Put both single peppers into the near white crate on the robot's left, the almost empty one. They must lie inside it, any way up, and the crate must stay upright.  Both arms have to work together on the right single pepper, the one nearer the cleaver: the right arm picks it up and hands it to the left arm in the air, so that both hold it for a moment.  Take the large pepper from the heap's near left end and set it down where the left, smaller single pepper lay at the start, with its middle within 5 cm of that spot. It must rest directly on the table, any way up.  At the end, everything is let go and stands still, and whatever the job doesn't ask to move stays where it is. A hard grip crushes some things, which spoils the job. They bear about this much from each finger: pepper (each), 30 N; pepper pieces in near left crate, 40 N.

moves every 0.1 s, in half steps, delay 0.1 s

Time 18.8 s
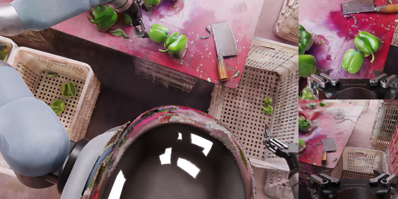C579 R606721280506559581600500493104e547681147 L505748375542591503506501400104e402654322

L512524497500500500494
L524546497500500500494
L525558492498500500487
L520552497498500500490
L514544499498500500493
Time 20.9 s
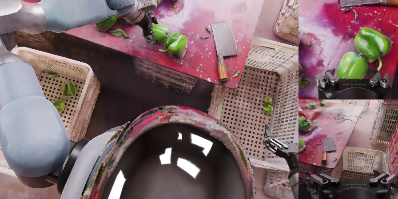C579 R606721280506559581600500493104e547681147 L514767374542591503506500400079e414658328

L502500500500500500487
L502500500500500500487
L502500500500500500487
L500500500500500500487
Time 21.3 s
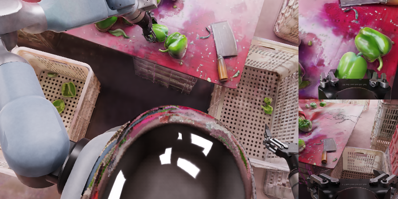C579 R606721280506559581600500493104e547681147 L514767375542591503506500400069e414658328

L500500500500500500494
L500500500500500500494
L500500500500500500494
L500500500500500500504
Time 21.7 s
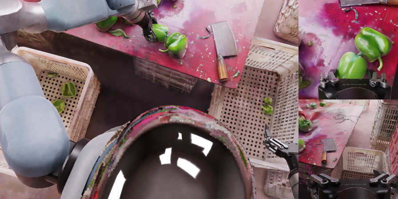C579 R606721280506559581600500493104e547680147 L514767375542591503506500400069e413657328

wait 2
L487478507500496500500
L475456514499494502500
Re525474482 L472436513501492504500
Re533466476 L482428502500490502500
R497504497 L473442482498490500500
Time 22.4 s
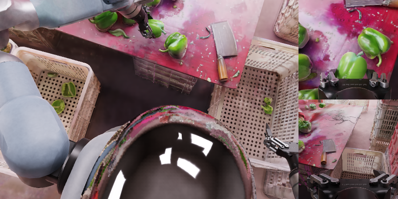C579 R606721280506559581600500492104e549679145 L509759376539592504511499401069e409653327

L459456473499490502500e454460478
Re528470481 L446480463499490504500e453458476
Re536462477 L443494460501492504500
R497504497 L440508454499492504500
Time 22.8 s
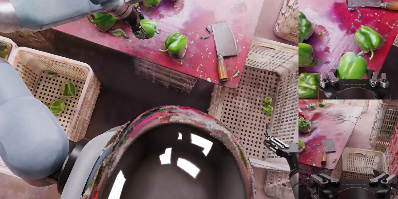C579 R606721280506559580600500493104e553675143 L499752370537593507519499402069e399646321

L442510454497492503500
L442512454497492503500
Re531468485 L439512457499490504500e461476464
Re533466484 L440512454499490502500e465474465
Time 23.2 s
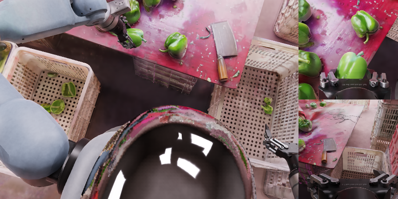C579 R606721280506559581600500493104e554673142 L488754362535593508525499403069e392643315

R498504499 L443510456499492502500
L441510458497492505500
L443510456497492503500
Re524474490 L441512456499492502500
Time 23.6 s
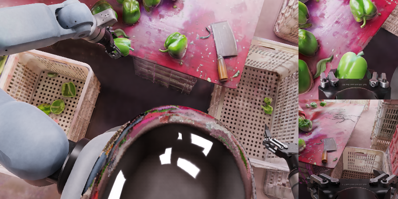C579 R606721280506559580600500493104e558670140 L476756354532594509531498405069e385639307

Re528470487 L440512454499490504500
R497504497 L442512454497492503500
L442512454497492503500
L439512457499490504500
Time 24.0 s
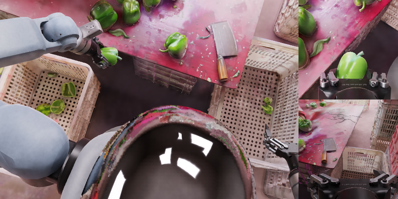C579 R606721280506559580600500493104e561666139 L462759345529595510538498408069e378635296

Re523476493 L443512456499490502500
Re527474492 L442512454497492503500
L439512457497492505500
R483504516 L441510456499492502500
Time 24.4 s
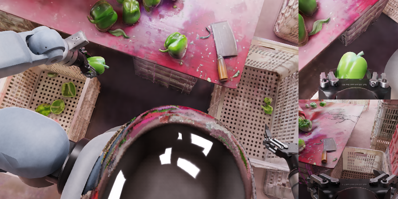C579 R606721280506559580600500493104e563665139 L452761338526596511544498410069e374632288

R466510532498500500500 L441512456499490502500
R453508544496498501500e548512514 L438512455497490505500
R451506546e557512516 L441512456497492505500
R449508545498498500500 L441512456499490502500
